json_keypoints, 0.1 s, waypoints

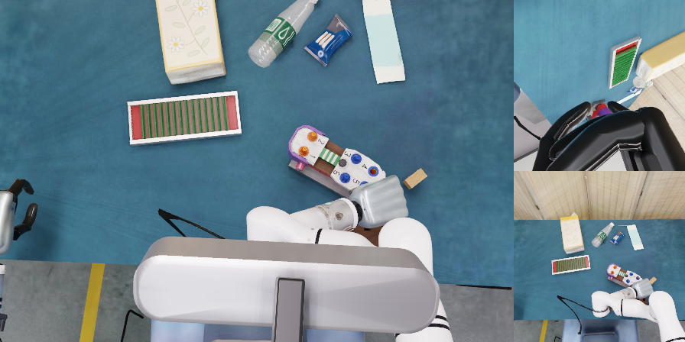R 373 -212 114, 57 17 -80, 30 -95 1, 12, tips -20 105 106, -41 117 136, -43 79 92, -54 79 74, -68 84 61. L 320 420 187, 42 -61 -67, 88 9 47, 17, tips 28 97 114, 53 115 133, 49 78 87, 63 78 74, 72 83 55. Camera 209 1 1117, 19 1 -98, 3 -100 0
{"right": {"points": [305.3, -232.2, 210.4, 368.7, -196.1, 113.7, 378.3, -227.0, 113.9], "thumb": [-19.9, 104.8, 106.4], "index": [-41.3, 117.5, 135.8], "middle": [-42.7, 79.3, 92.5], "ring": [-54.3, 78.9, 74.2], "little": [-68.4, 84.2, 61.4]}, "left": {"points": [269.4, 492.5, 267.3, 336.6, 421.3, 195.4, 303.9, 417.8, 177.9], "thumb": [28.5, 97.5, 114.3], "index": [52.9, 115.1, 133.3], "middle": [49.4, 78.0, 86.6], "ring": [63.3, 78.2, 73.9], "little": [72.2, 83.5, 54.6]}}

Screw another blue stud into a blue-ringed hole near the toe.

{"right": {"points": [307.8, -232.8, 212.6, 367.9, -187.5, 115.8, 383.1, -235.5, 115.8], "thumb": [-22.1, 102.7, 111.5], "index": [-41.6, 121.7, 137.1], "middle": [-42.7, 79.3, 92.4], "ring": [-54.2, 78.9, 74.1]}, "left": {"points": [270.4, 492.3, 268.4, 336.6, 420.7, 195.9, 303.1, 417.7, 178.2], "thumb": [28.1, 98.0, 113.5], "index": [52.7, 113.5, 132.6], "ring": [63.2, 78.2, 73.8]}}
